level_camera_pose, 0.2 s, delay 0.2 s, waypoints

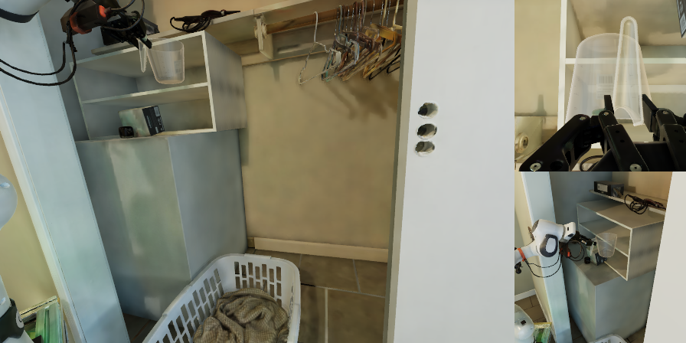R -345 -276 738, 30 45 84, -94 1 33, 29. Camera 19, -2 22 97, 100 8 0
R414431435530545584406501533029

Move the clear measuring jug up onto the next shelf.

R415424443529547583405501533000
